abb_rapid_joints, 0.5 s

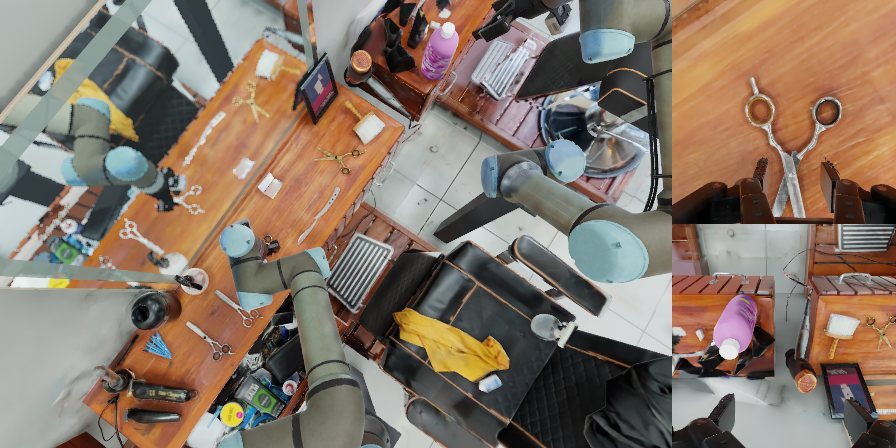R joints 45 -127 111 -95 -70 -40, 374 -525 430, 48 2 -88, 0 100 2, 87. L joints 52 -63 102 -129 -90 -185, 551 209 38, -1 0 -100, -53 -85 0, 45. Camera 295 181 1221, 11 -15 -98, -82 -57 0
T_ROB_R: MoveAbsJ [44.9,-127.0,110.6,-94.8,-70.1,-39.9], vmax, fine, tool0;
T_ROB_R: g_MoveTo 87.4;
T_ROB_L: MoveAbsJ [52.1,-62.6,101.9,-129.3,-90.0,-185.2], vmax, fine, tool0;
T_ROB_L: g_MoveTo 45.3;

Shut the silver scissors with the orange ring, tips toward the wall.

T_ROB_L: MoveAbsJ [52.2,-60.2,102.1,-132.1,-90.0,-185.1], vmax, fine, tool0;
T_ROB_L: g_MoveTo 44.5;
